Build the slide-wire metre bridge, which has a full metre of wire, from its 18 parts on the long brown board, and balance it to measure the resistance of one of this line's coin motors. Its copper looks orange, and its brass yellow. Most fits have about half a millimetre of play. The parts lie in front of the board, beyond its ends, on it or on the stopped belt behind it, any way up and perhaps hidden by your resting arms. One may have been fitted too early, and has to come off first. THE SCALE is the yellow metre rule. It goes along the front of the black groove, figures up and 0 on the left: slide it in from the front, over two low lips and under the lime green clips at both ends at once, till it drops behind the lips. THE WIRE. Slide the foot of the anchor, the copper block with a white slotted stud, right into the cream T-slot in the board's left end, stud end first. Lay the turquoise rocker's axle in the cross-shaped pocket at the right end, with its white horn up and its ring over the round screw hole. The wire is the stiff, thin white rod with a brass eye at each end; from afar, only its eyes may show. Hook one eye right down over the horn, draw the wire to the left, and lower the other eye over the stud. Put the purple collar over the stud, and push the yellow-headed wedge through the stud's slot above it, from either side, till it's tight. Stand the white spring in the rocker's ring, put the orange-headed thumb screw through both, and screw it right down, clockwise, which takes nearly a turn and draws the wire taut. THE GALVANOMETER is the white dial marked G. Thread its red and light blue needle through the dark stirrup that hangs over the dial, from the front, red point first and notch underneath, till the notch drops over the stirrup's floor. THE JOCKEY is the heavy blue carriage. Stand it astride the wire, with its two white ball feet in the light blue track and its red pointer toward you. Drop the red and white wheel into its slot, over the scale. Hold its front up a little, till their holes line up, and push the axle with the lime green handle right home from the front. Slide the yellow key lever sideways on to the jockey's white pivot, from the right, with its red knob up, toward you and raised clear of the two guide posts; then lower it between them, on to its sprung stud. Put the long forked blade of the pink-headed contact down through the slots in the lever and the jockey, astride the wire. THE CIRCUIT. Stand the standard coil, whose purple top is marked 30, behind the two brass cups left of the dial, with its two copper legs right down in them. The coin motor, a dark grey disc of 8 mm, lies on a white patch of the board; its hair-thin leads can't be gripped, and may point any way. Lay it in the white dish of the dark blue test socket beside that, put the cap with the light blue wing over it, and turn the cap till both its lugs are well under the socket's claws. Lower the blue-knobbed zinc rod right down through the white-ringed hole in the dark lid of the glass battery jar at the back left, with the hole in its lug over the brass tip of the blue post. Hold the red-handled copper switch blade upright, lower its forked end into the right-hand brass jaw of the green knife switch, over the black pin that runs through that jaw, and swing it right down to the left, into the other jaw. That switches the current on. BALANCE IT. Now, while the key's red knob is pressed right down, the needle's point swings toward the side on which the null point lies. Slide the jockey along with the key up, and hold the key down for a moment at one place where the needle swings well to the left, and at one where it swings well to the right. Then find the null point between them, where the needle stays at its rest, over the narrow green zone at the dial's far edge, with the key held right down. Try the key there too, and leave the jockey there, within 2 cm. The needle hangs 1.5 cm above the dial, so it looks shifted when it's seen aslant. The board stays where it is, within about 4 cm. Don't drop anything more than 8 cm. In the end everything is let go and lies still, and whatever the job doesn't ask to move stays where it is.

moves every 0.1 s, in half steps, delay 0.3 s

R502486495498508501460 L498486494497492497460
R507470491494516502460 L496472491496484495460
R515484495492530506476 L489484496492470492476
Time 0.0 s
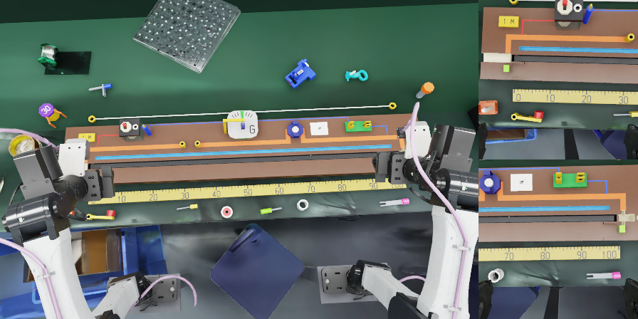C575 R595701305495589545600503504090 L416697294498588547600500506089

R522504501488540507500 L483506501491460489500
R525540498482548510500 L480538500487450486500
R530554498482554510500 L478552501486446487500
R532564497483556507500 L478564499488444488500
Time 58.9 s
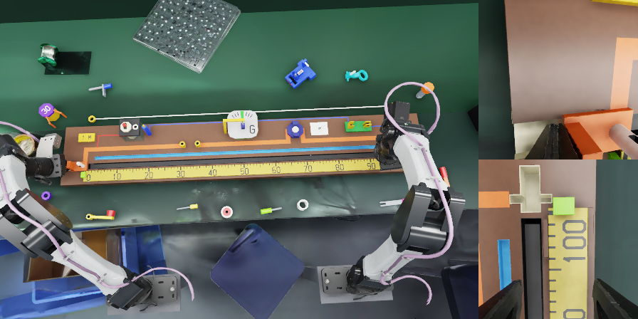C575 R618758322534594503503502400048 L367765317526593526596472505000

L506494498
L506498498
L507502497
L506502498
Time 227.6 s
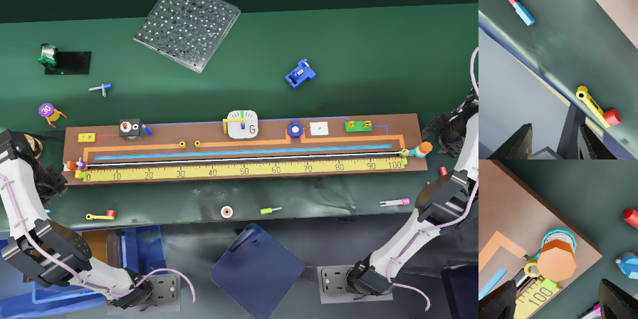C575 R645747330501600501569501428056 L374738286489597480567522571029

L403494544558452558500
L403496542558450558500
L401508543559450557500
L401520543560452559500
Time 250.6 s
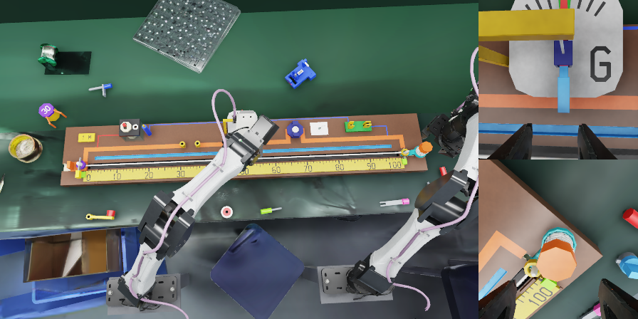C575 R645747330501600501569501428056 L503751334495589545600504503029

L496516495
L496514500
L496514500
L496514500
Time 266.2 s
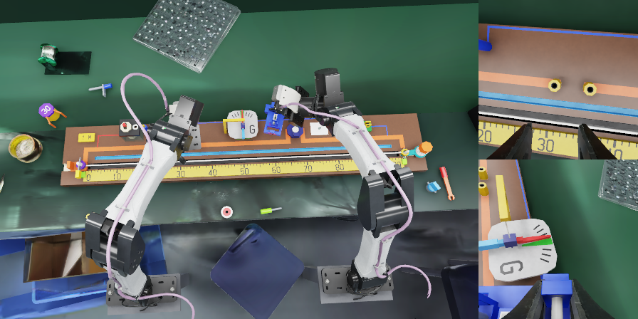C575 R524736355420555525520484597016 L460736331489593534599507512029

R459538394478470510490 L503484501
R461538406481474511490
R474528429482480510490 L500504500
R482530443484484509490 L500506500
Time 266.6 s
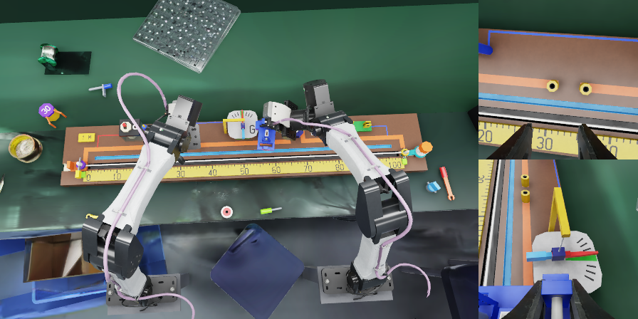C575 R516739343417554513507488599016 L461732331491592537599505511029

R489528455486488508490 L500504500
R492534456485490506490 L498504501
R491540454481490506490 L498504501
R492538456480490504490 L500504500
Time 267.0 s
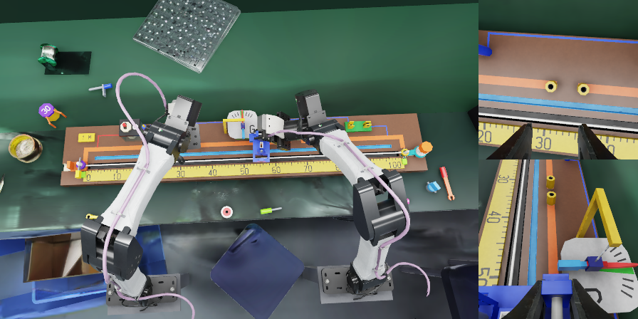C575 R513743336415552506500489599016 L461732331492592538599504511029

R491536458480490504490 L500504500
R493542459479490502490 L498504501
R495548459477490503490 L498504501
R495554459475490502490 L498504501
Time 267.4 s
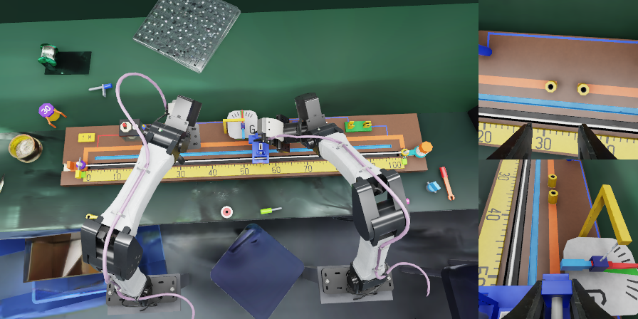C575 R512745335414551507500486599016 L461732331492592538599504511029

R496554456475490502490 L500504500
R497554458472492501490 L500504500
R496556456471492499490 L500504500
R497554458471492499490
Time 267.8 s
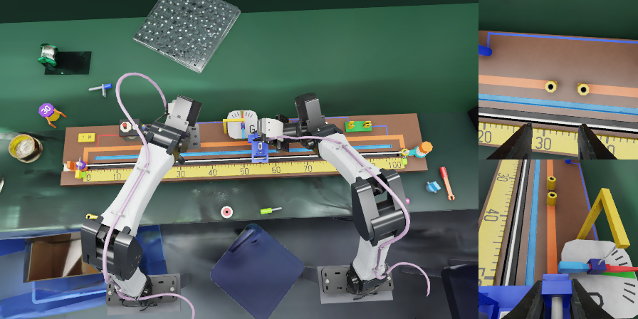C575 R512745336414550507499484599016 L461732331492592538599504511029

R497554458471492499490 L500504500
R497554458471492499490
R498550460473492498490
R501534467480494498490
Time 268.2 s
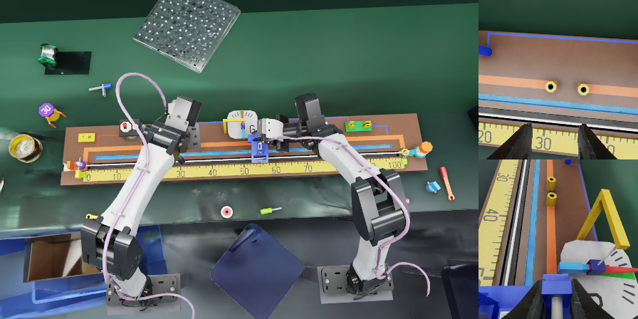C575 R512745336413549507499484599016 L461732331492592538599504511029

R502512480487498501490
R501496491
R500494500
R500492504
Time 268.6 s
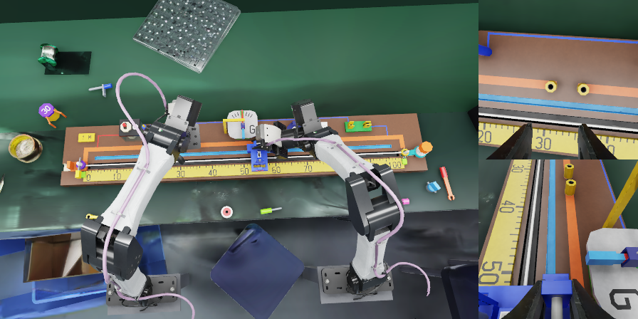C575 R511752331414550499496495600016 L461732331492592538599504511029

R500492504
R500492504
R500492504
R500492504
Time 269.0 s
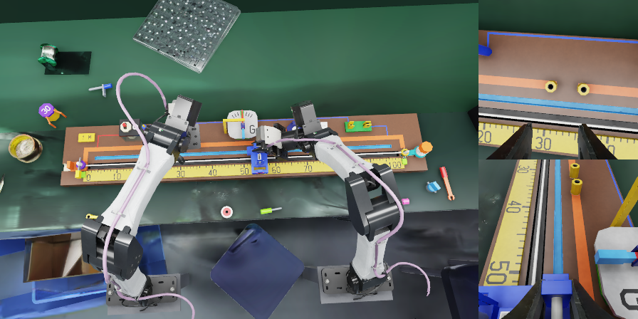C575 R511753329413550498495497600016 L461732331492592538599504511029

R502492504
R502494504
R501494502
R501494502
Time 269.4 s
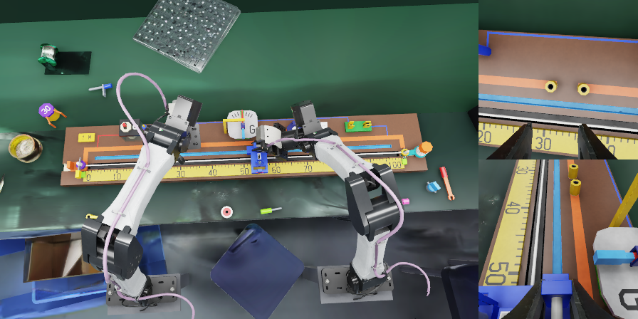C575 R511752330413550498496497600016 L461732331492592537599504511029

R501496502
R501498502
R502502504
R504508505
R504512505
R503516501504500500490
R500516500
R502516499
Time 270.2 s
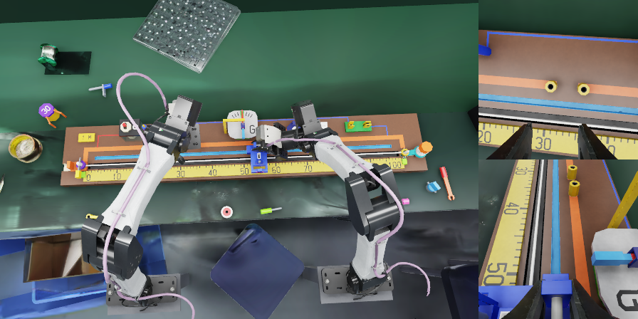C575 R511752330413549498496496600016 L461732331492592537599504511029

R501510502
R501510502
R501510502
R500510500
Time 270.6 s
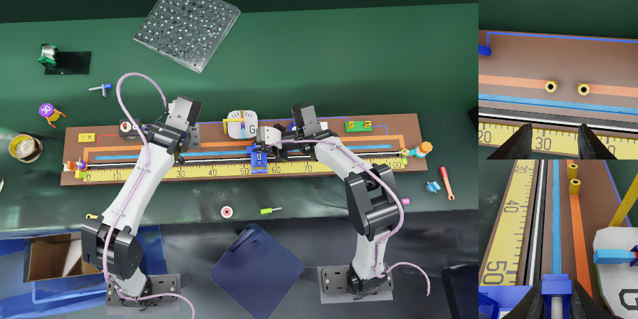C575 R511753330413549499496495600016 L461732331492592537599504511029

R500510500
R500510500
R503510501
R502510499
R502510499
R500510500
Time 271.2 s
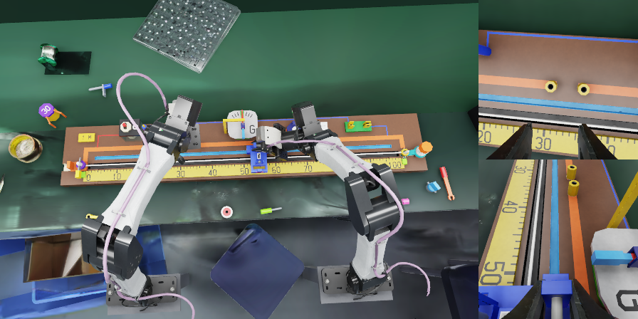C575 R511753330413549499496494600016 L461732331492592537599504511029

R500510500
R500504500497500499514
R500498500500500500513
R503494501500500500511
R507500501
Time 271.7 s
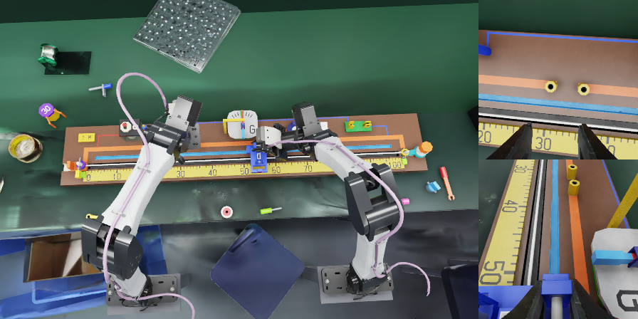C575 R511753330413549499496494600016 L461732331492592537599504511029

R516498497499504494500
R525492498499504494500
R541478500499504494500
R555464500497504493500
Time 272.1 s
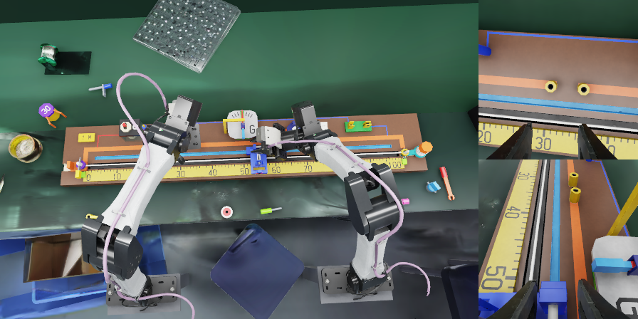C575 R510752330411546498494493600027 L461732331492592537599504511029

R547470497497504493500
R528480494497502493500
R513492490496502491500
R509500492494502492500
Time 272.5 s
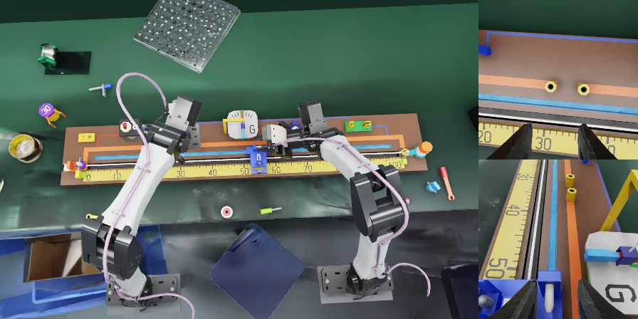C575 R515749331411545499495491599027 L461732331492592537599504511029

R507498495496502491500
R507498495497502493500
R506496498499504492500
R504498500499504494500
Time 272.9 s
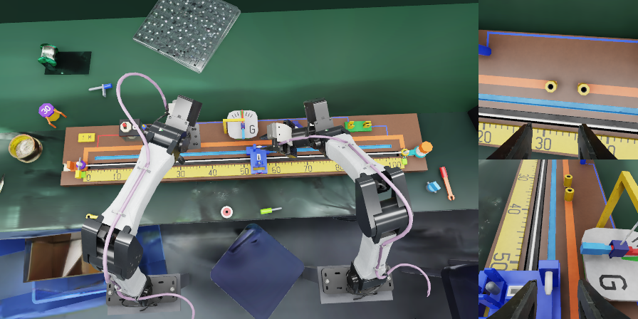C575 R517747331411545499495492600027 L461732331492592537599504511029

R505502502499504494500
R503506501
R501508502
R501504502
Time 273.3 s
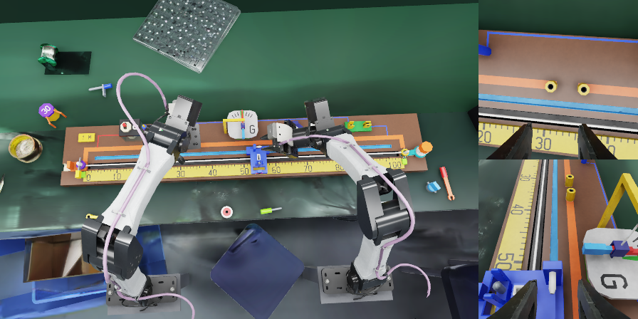C575 R518746330412547499495492600027 L461732331492592537599504511029

hold
hold
hold
L505484487496508502527
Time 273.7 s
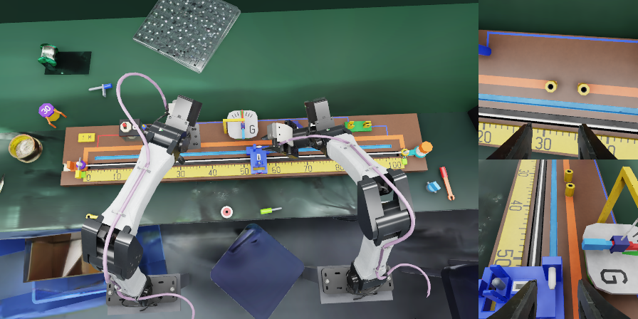C575 R518747330413549500496493600027 L461732331492592537599504511029

L510470474491516504527
L521478463485526506515
L534486457482536508500
L545504448477544508500
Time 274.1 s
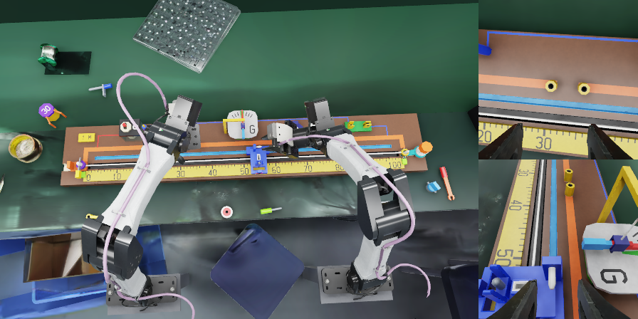C575 R518747330413549500496493600027 L461732331492592537599504511041

L547516443473546507500
L548524440473546507500
L549532437470546506500
L549536433470546506500
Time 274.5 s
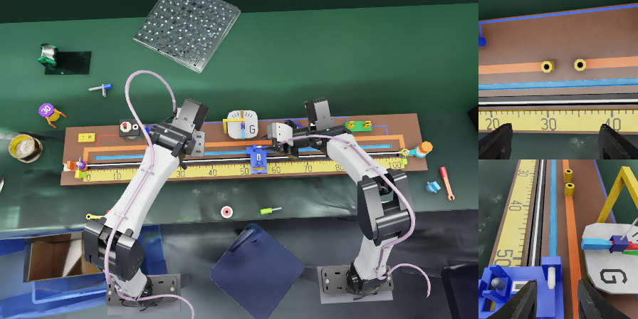C575 R518747331413549500496493600027 L464732324491595530599511494056

L547542427468546507500
L546546424467546510500
L547544423467546510500
L547544423466544508500
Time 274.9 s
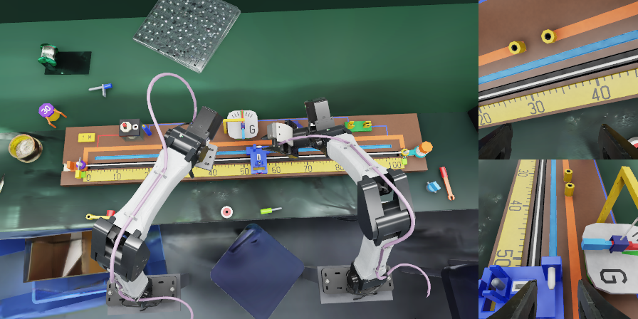C575 R518747331413549500496493600027 L472736317492598520595513472056

L545542422466544508500
L544542420466544508500
L544542420466544508500
L544542420465544509500
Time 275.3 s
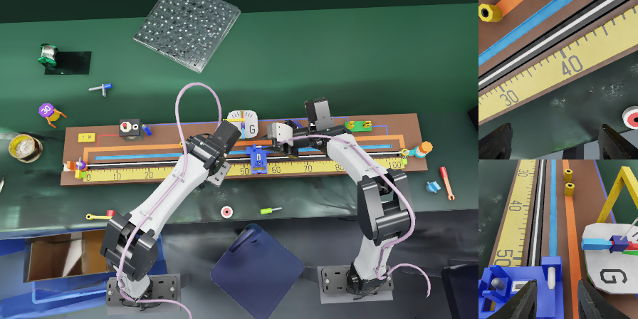C575 R518747331413549500496493600027 L479743307490599510585514450056

L542542421465542509500
L526528439473530507500
L525520446476526504500
L524514450477522503500
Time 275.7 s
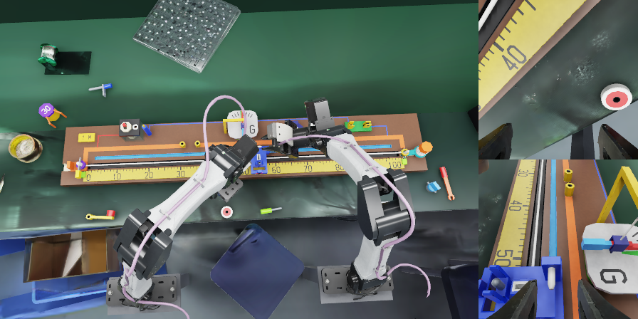C575 R518747331413549500496493600027 L487750298486599500571510430056

L524516448478522505500
L523516453478520505500
L518512462483514501500
L510508472487508499500
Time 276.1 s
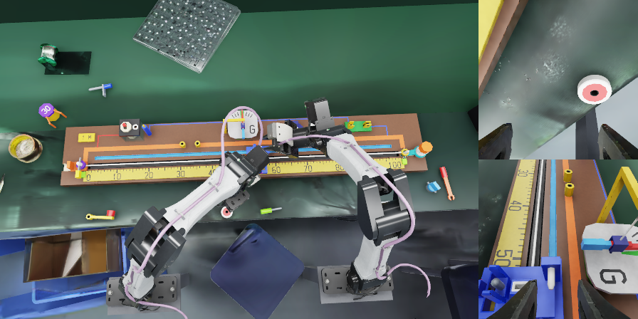C575 R518747331413549500496493600027 L491754291481598493561506421056

L508508477488506498500
L505512476489504500500
L504518474487504501500
L503520472487504501500
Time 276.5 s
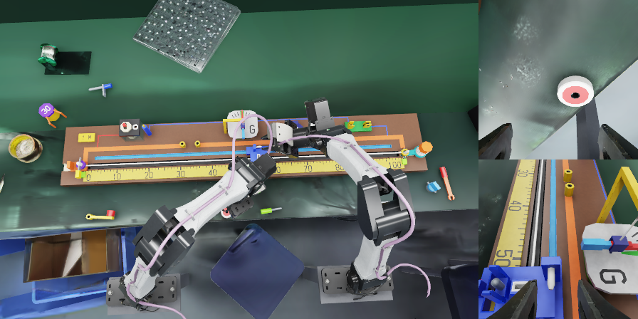C575 R518747331413549500496493600027 L493757288479597490555503416056

L504520474487504501500
L503514477489504500500
L504508479489504500500
L502504480491502499500
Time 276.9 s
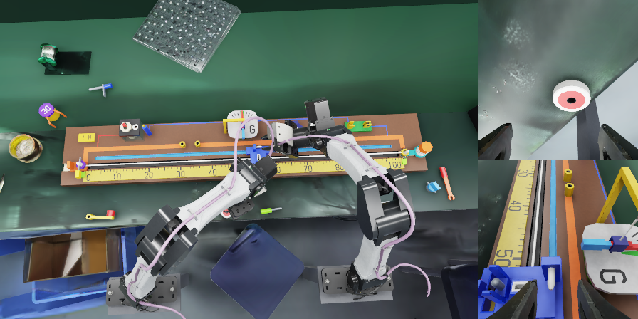C575 R518747331413549500496493600027 L494760287478597489553503415056

L500502480491502499500
L500502480491500499500
L500500480489500500500
L500500485491500499500
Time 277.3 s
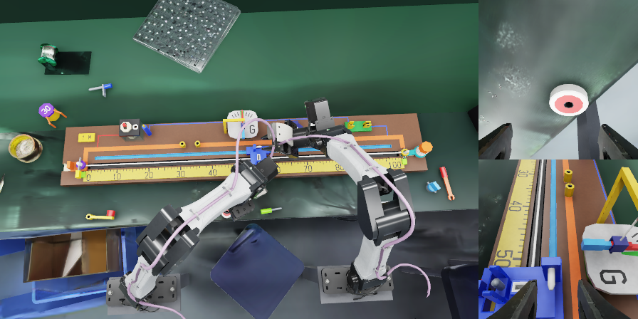C575 R518747331413549500496493600027 L494761286478597489552503415056

L499500487492500501500
L499498492
L498498494
hold
